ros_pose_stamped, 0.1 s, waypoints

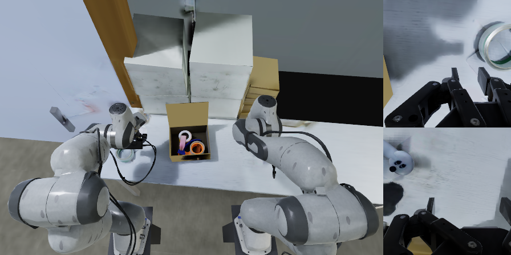R 375 -283 179, 0 0 -100, -11 99 0, 88. L 379 289 130, 0 0 -100, 1 100 0, 31. Camera -94 10 1211, 46 -1 -89, -1 -100 0
right_pose: {position: {x: 0.3751, y: -0.2834, z: 0.1792}, orientation: {x: 0.053, y: -0.999, z: 0.000, w: 0.002}}
right_gripper: {position: 0.0876}
left_pose: {position: {x: 0.3794, y: 0.2890, z: 0.1296}, orientation: {x: -0.004, y: -1.000, z: 0.001, w: 0.001}}
left_gripper: {position: 0.0312}

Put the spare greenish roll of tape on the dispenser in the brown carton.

right_pose: {position: {x: 0.3747, y: -0.2826, z: 0.1787}, orientation: {x: 0.052, y: -0.999, z: 0.002, w: -0.002}}
left_pose: {position: {x: 0.3732, y: 0.3373, z: 0.1243}, orientation: {x: -0.026, y: -1.000, z: 0.000, w: 0.003}}
left_gripper: {position: 0.0311}
